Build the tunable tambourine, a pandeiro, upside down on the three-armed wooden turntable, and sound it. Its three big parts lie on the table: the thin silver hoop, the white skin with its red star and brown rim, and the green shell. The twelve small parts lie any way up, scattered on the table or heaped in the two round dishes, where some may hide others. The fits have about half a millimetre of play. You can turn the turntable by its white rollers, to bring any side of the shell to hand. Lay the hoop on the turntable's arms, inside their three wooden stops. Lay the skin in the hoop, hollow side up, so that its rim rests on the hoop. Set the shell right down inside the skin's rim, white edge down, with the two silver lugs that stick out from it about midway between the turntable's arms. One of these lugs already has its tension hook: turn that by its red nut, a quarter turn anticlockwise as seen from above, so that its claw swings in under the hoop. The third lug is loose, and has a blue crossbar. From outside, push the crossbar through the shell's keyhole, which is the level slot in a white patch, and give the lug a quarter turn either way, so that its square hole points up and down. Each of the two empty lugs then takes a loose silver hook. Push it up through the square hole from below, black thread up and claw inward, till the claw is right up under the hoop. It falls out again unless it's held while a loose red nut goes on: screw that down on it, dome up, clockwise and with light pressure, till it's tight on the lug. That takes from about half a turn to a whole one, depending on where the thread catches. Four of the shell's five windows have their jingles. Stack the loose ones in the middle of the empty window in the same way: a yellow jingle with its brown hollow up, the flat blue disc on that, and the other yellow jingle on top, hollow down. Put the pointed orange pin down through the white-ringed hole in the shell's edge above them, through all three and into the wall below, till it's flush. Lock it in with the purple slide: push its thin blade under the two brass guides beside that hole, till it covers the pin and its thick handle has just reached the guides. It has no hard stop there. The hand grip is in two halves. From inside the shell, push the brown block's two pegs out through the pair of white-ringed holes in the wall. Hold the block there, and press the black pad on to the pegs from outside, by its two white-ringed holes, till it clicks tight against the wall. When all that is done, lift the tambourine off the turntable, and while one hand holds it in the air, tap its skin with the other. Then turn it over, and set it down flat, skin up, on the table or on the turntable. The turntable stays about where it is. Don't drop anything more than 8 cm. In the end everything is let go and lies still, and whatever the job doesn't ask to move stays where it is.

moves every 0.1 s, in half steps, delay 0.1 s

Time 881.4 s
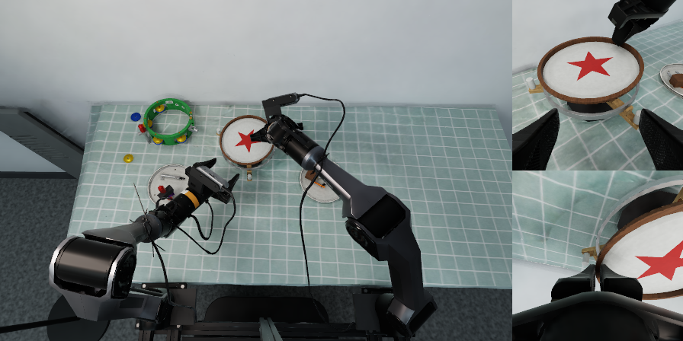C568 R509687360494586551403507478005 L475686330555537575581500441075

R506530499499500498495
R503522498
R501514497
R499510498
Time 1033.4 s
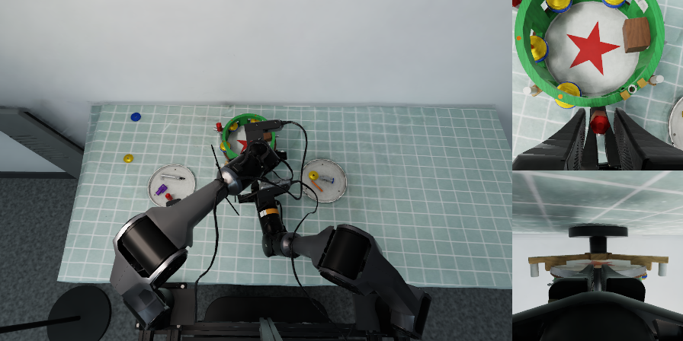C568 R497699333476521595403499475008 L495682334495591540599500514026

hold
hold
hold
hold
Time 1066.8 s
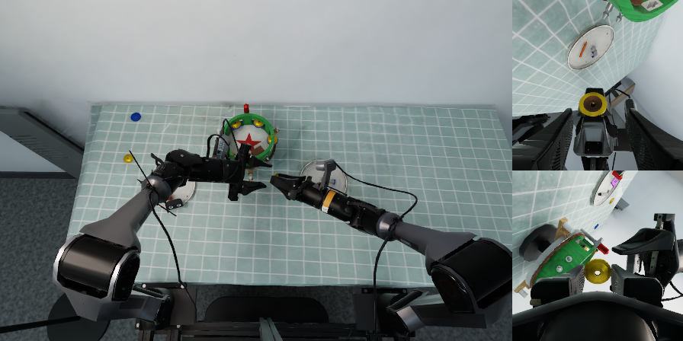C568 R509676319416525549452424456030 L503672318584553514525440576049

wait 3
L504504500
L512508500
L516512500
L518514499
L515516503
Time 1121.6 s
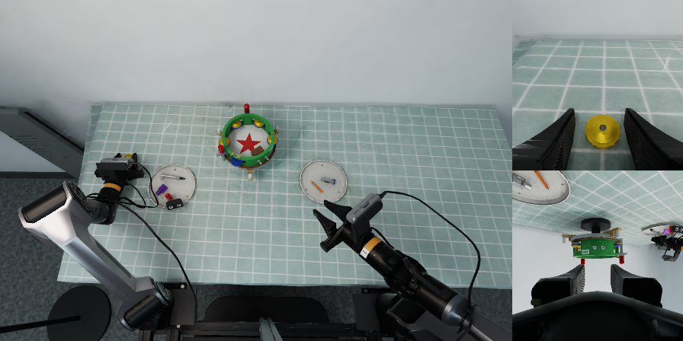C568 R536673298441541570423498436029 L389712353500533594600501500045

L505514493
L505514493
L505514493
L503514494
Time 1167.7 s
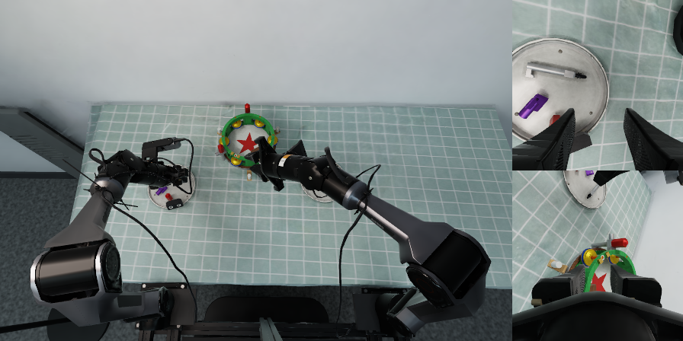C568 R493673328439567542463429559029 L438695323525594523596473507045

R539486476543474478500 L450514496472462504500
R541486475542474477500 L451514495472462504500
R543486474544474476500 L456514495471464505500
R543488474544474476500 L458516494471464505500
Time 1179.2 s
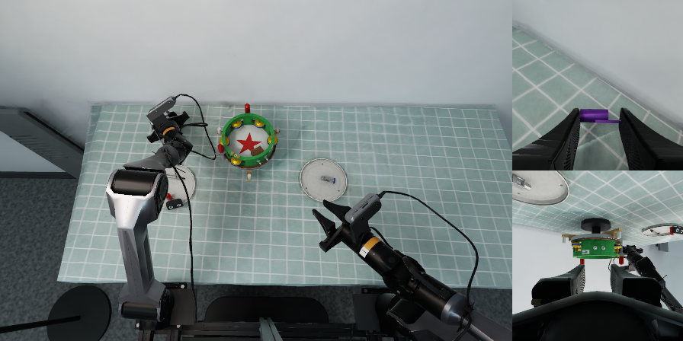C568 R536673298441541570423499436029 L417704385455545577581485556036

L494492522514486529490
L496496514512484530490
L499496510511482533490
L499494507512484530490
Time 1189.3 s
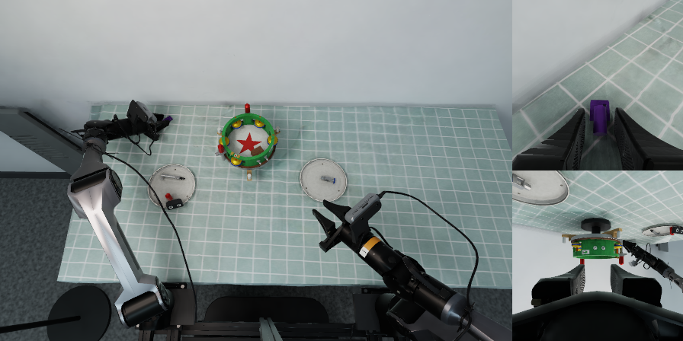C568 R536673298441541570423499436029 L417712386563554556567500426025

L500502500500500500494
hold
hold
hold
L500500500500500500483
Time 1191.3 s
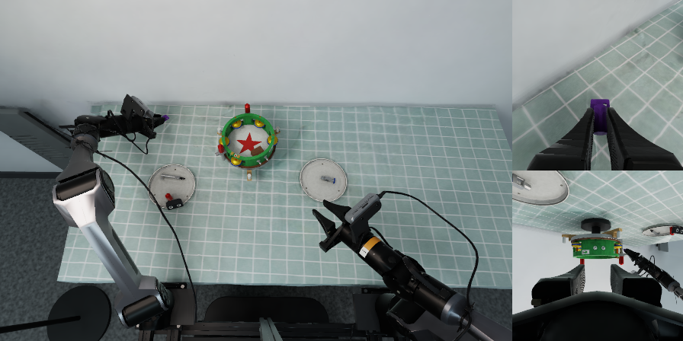C568 R536673298441541570423499436029 L419699378557562554572494431011

L530476442477480517490
L532476439478478522490
L528478443481480520490
L533474443487480521490
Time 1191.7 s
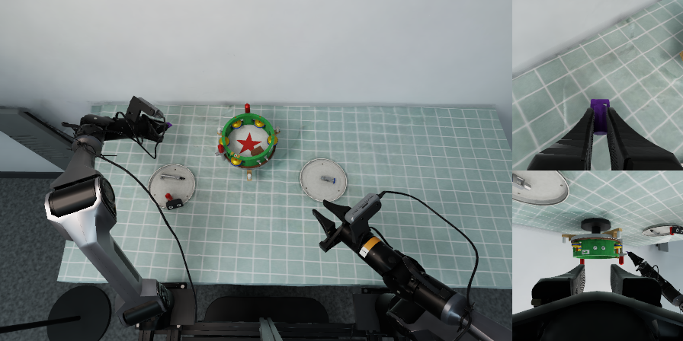C568 R536673298441541570423499436029 L424694368545573551579493440011

L536474437489478522490
L538476436490478524490
L540474437497478524490
L540474437502478524490
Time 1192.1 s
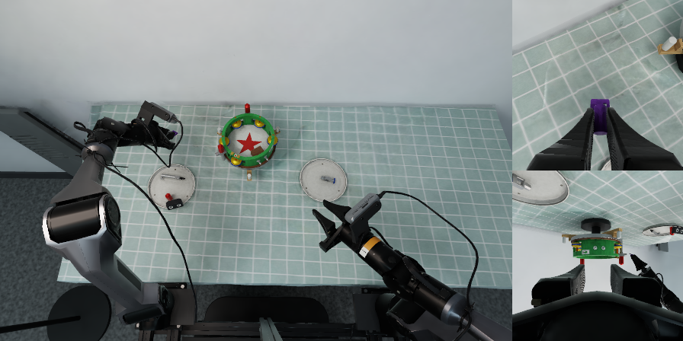C568 R536673298441541570423499436029 L432689358532581549585498448011

L544474435506480524490
L526480456507486517490
L529480457512488514490
L536478453517490511490
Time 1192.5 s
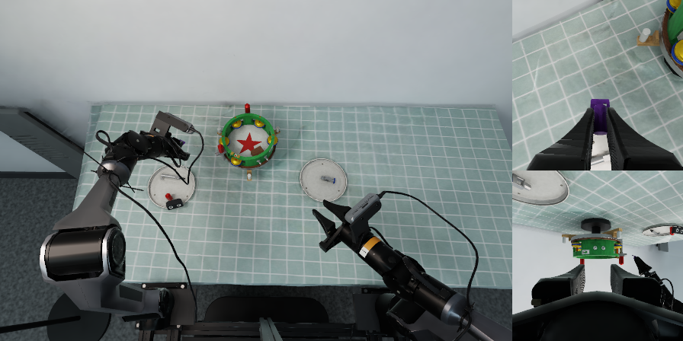C568 R536673298441541570423499436029 L439686348519583552589508455011

L546474443522488511490
L533480461516492509490
L536480462521494504490
L543478458525498500490
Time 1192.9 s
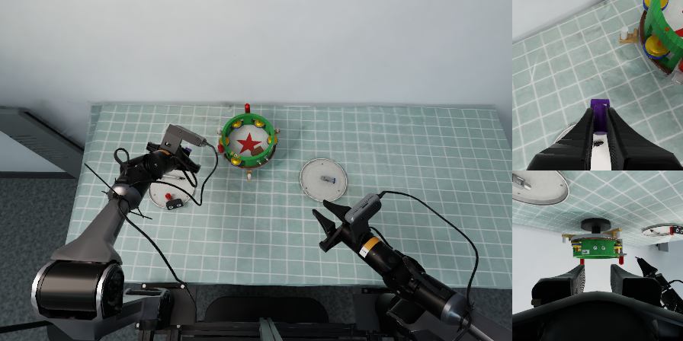C568 R536673298441541570423499436029 L445683340512580559590516460011

L556474448532500496490
L541478466524500498490
L544478469526504493490
L553478464528508484490
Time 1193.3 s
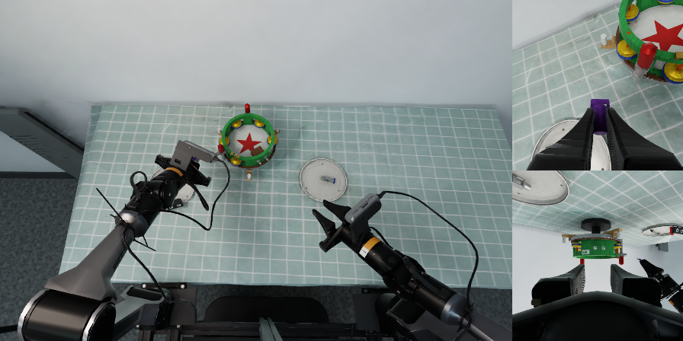C568 R536673298441541570423499436029 L453681333513572568591519462011

L550480466525508484490
L558482468523510476490
L567484472522512470490
L562486475518512470490
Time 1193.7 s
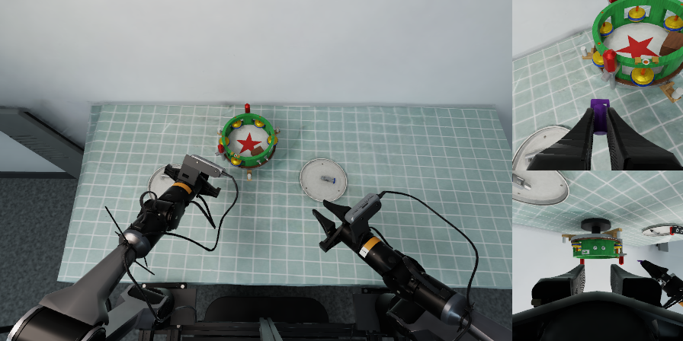C568 R536673298441541570423499436029 L461679327521563575591516461011

L560494492511514474490
L554500507504512479490
L550506516502510483490
L544506517501508486490
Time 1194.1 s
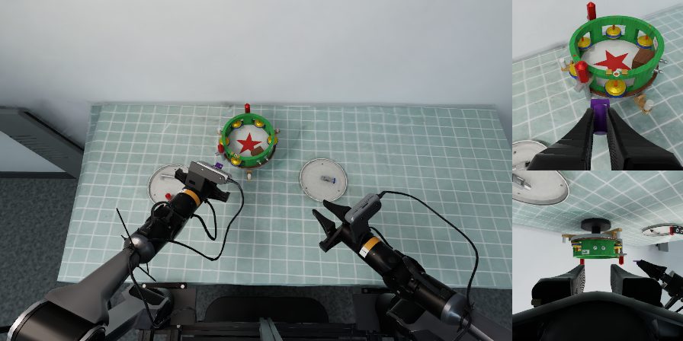C568 R536673298441541570423499436029 L469680326532556576590507457011

L538502515502508487490
L535498513503508489490
L527496508502506492490
L523496508503506494490
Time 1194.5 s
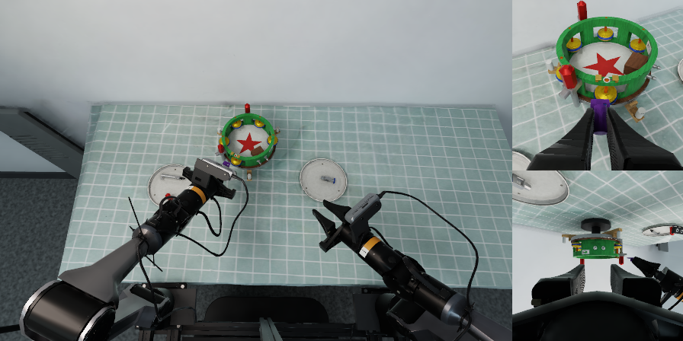C568 R536673298441541570423499436029 L473682328536555575590502456011

L520498512504504495490
L519500514503504496490
L519500517
L516496512
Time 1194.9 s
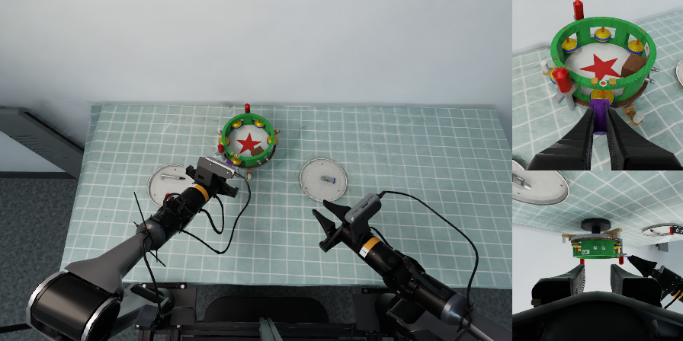C568 R536673298441541570423499436029 L475683330537556574589500455011

L513494507505504497490
L511492503505504497490
L511492503505504497490
L510494501
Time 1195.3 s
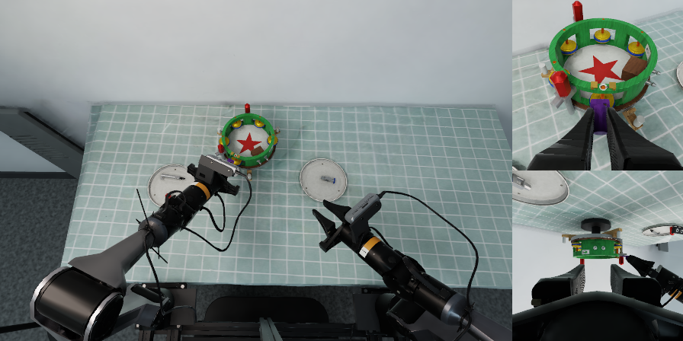C568 R536673298441541570423499436029 L476683331538555574589500455011

L510494501
L507494501
L504498500
hold
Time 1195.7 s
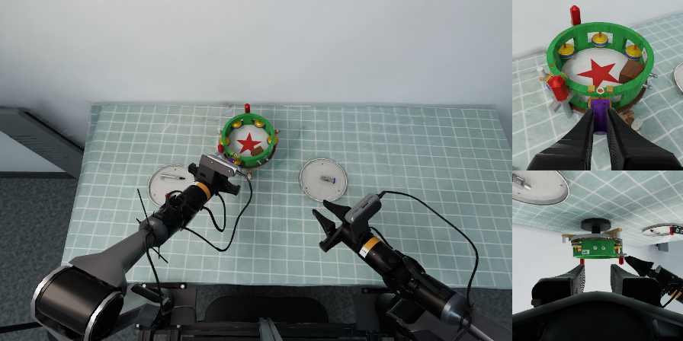C568 R536673298441541570423499436029 L477682331539554575589500454011

hold
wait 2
L500502500
L501504502
L502504503
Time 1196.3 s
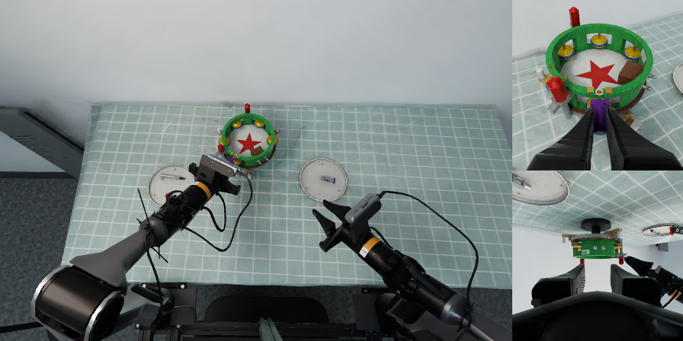C568 R536673298441541570423499436029 L477682331539553575589500454011

L502502503
L502500503
L501498506
L501498506
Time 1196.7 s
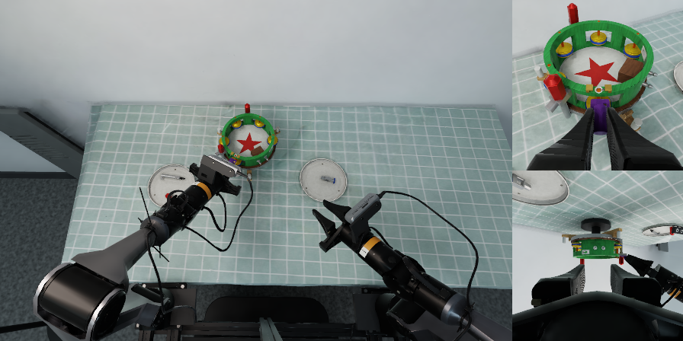C568 R536673298441541570423499436029 L477683331539554574588500453011

L501496506
L501494506
L501494506
L501494506
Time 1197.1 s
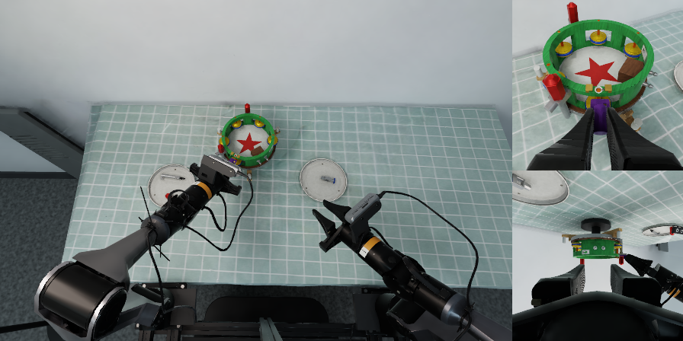C568 R536673298441541570423499436029 L477684331539554574588500453011

L501496506
L500498504
hold
hold
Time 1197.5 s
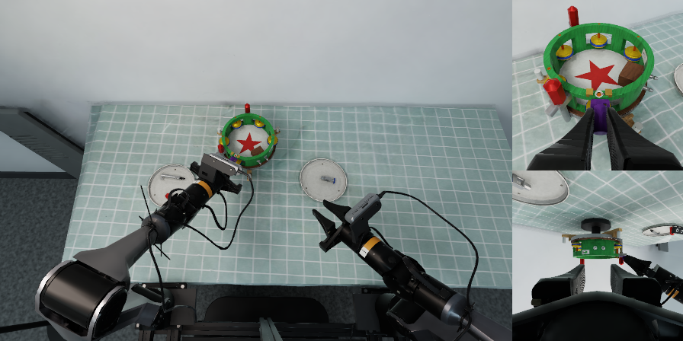C568 R536673298441541570423499436029 L478683332539553575589500453011

hold
hold
hold
L499498503
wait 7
L498502501
hold
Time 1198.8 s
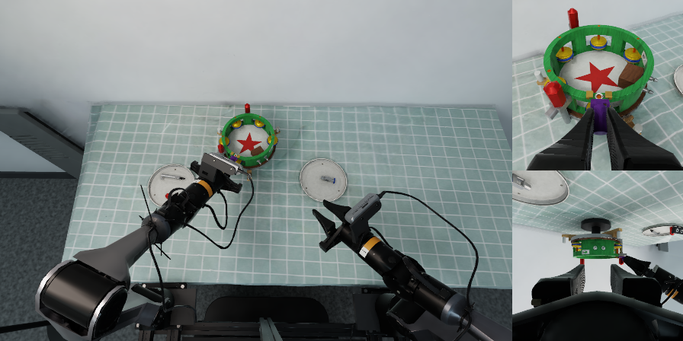C568 R536673298441541570423499436029 L478682333540553575588500453011

hold
hold
hold
hold
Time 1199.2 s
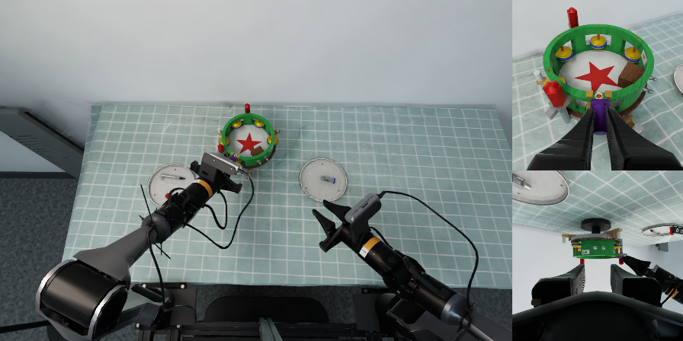C568 R536673298441541570423499436029 L478683333540553575588500453011

hold
L501500502
hold
L501500502
hold
L501500502
hold
L501500502
hold
L501500502
L501500502
L503500501
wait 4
L499502503
L501502502
L502502503
hold
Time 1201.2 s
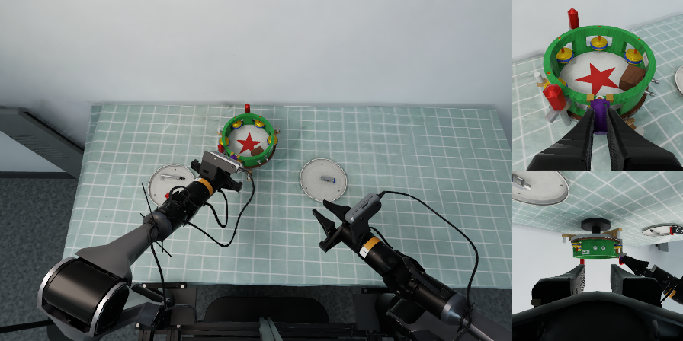C568 R536673298441541570423499436029 L478683334540553575588500453011

L502500503
hold
L502502503
hold
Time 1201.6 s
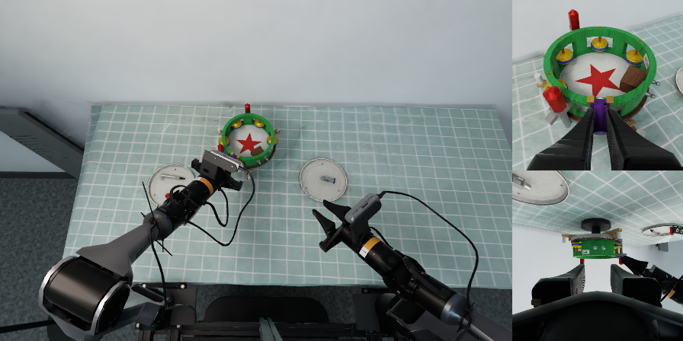C568 R536673298441541570423499436029 L478683334539553575588500453011

L504502503
hold
L502502503
hold
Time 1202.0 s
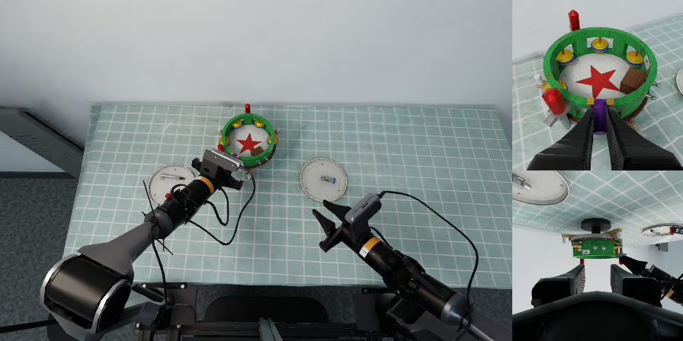C568 R536673298441541570423499436029 L479683335539553575589500454011

L503502501
L503500501
L503502501
L503502501
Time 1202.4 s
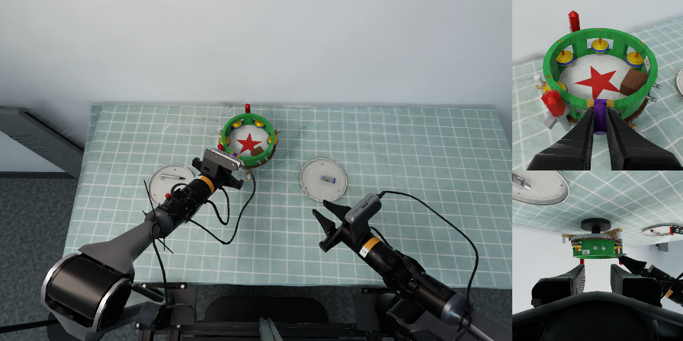C568 R536673298441541570423499436029 L479683335539553575589500454011

hold
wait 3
L502502499498500501514
L500502500498500501513
L500500500500500500511
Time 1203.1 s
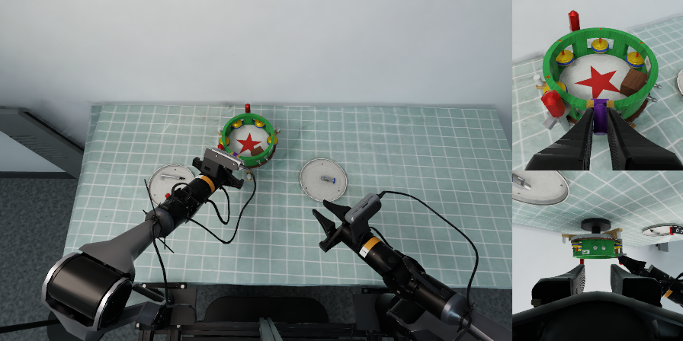C568 R536673298441541570423499436029 L479683336539554575589500454018

hold
hold
hold
hold
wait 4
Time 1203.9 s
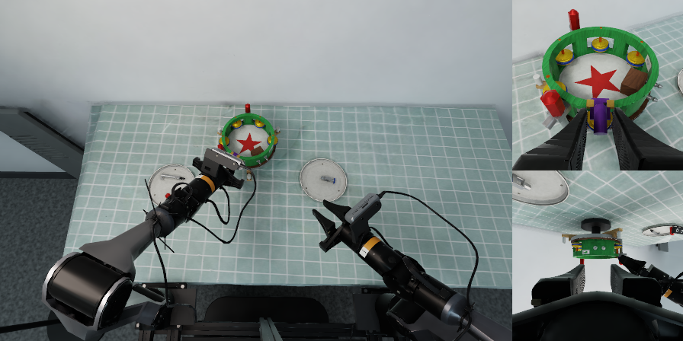C568 R536673298441541570423499436029 L479683336539554575589500454023

hold
hold
L493478488
L487456477
L482452451496494500506
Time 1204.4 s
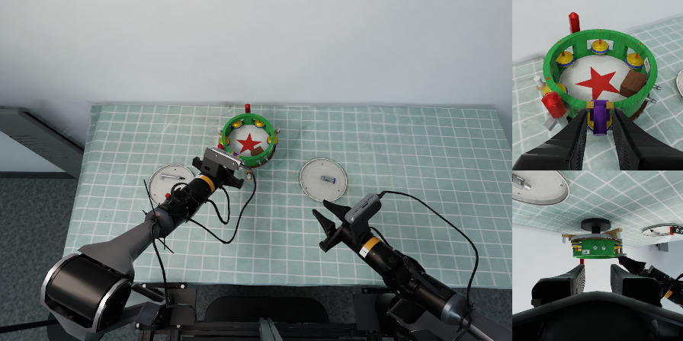C568 R536673298441541570423499436029 L479681335540553575589500454023

L480462431488490500506
L481480433485490502500
L495502446475488505500
L506516458464484506500
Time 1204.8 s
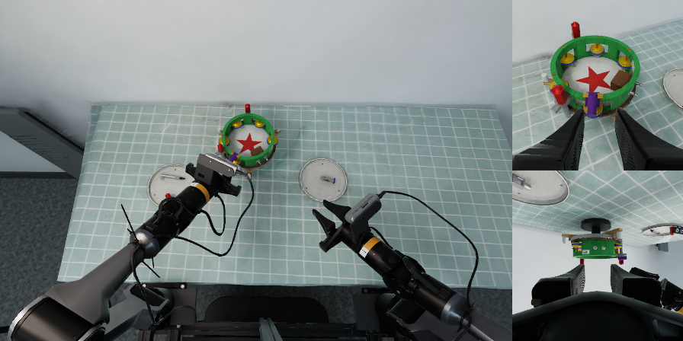C568 R536673298441541570423499436029 L477674326537555575590499456029

L516526471459482509500
L520528482457480510500
L523538492458480512500
L526546497458480514500
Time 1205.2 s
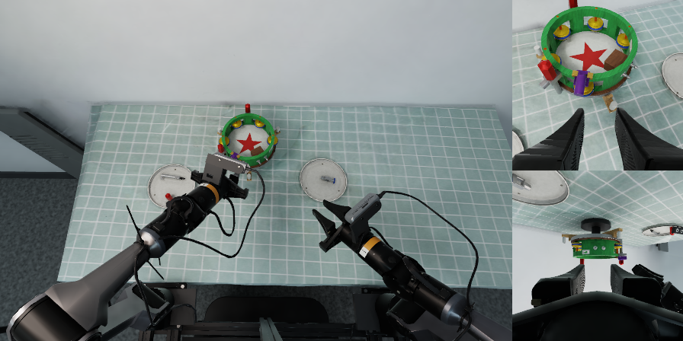C568 R536673298441541570423499436029 L480677322529570565593495464029

L530554504457478517500
L532556512458478519500
L532558521466480517500
L527554524474484515500
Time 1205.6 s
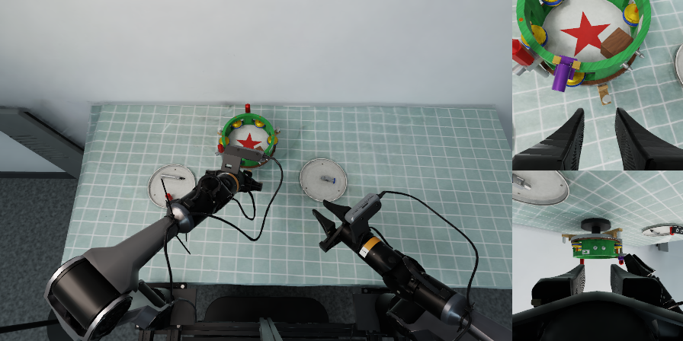C568 R536673298441541570423499436029 L486684324516585550597497475029

L522546522481488511500
L516538521486490508500
L510526515490492506500
L506524506493494504500
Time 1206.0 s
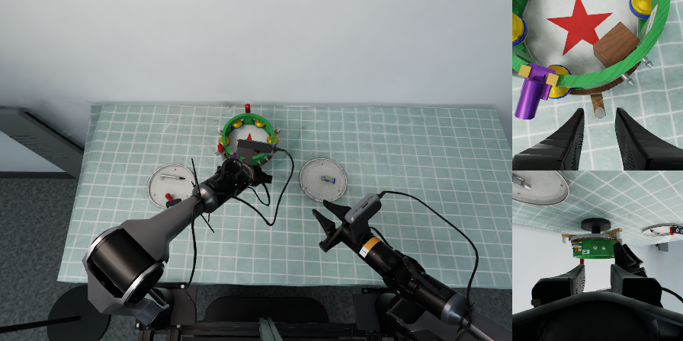C568 R536673298441541570423499436029 L490692328509590543598500480029

L500524500495496503500
L498524497
L498516497
L498516497
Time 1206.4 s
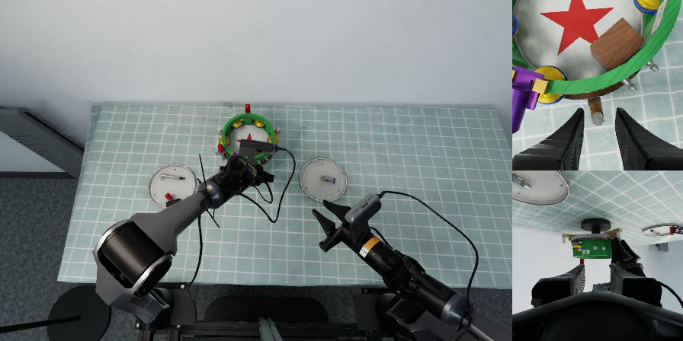C568 R536673298441541570423499436029 L491695329508591541598500482029

L495520496
L495526496
L495524496
L495518496
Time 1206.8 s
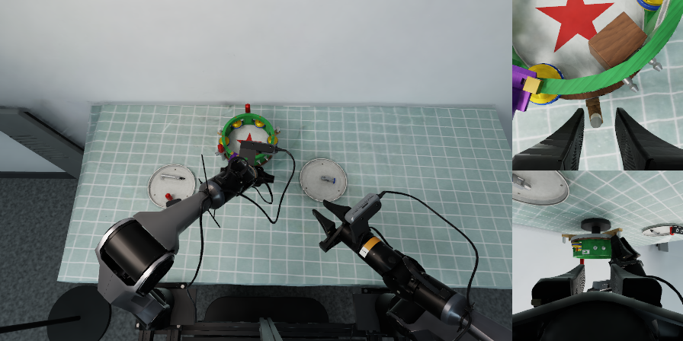C568 R536673298441541570423499436029 L491697329508591541598499483029

L494512497
L494508497
L494508497
L494508497
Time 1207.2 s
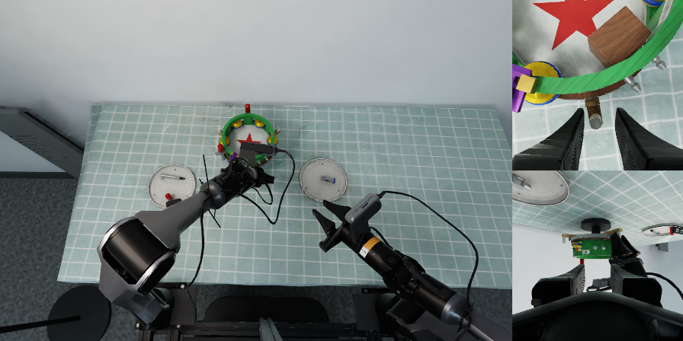C568 R536673298441541570423499436029 L491698329508591541598499483029

L494506497
L495506498
L496504497
L496502497
